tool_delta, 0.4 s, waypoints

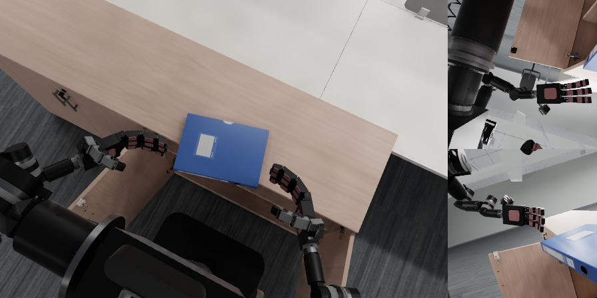R 155 1251 186, -35 -57 74, -39 81 44, 117, tips -37 84 168, 68 210 227, 65 238 202, 64 257 169. L -299 1258 309, 78 -61 9, -62 -79 2, 122, tips -34 -91 165, 69 -223 214, 65 -250 189, 61 -267 155. Camera 2343, 0 96 28, 100 0 0

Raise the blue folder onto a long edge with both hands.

R497501499501500502500t500500500i500500500m500500500r500500500 L502500501499503497500t500500500i500500500m500500500r500500500
